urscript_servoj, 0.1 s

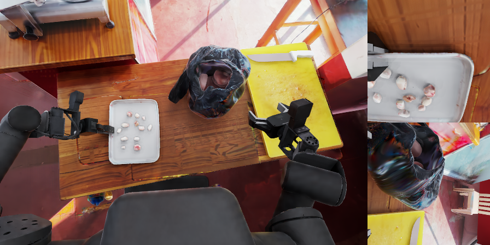R joints 21 -12 -27 -152 0 71 41, 364 -322 225, 79 23 -56, 28 -96 0, 107. L joints -14 56 -27 -87 102 68 7, 323 248 18, 4 -62 -79, 4 -78 62, 12. Camera 150 8 859, 24 -9 -97, -2 -100 9
servoj([0.3725, -0.2090, -0.4699, -2.6594, -0.0044, 1.2342, 0.7200]) # right
rq_move(0) # right
servoj([-0.2393, 0.9806, -0.4781, -1.5183, 1.7842, 1.1804, 0.1176]) # left
rq_move(226) # left

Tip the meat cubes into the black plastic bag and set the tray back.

servoj([-0.2409, 0.9717, -0.4828, -1.5153, 1.7822, 1.1779, 0.1259]) # left
rq_move(227) # left
